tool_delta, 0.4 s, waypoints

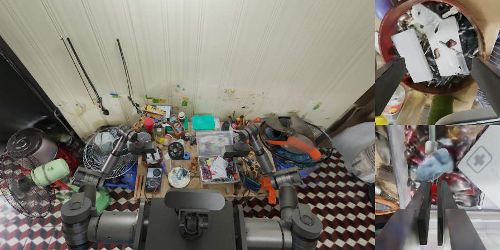R 312 1185 530, 0 100 1, -100 0 -9, 4. L -227 1226 577, 12 98 13, -99 13 -4, 56. Camera 1330, 2 83 55, 100 -3 0

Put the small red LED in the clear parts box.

R499498516501500500496 L500500500500500500499
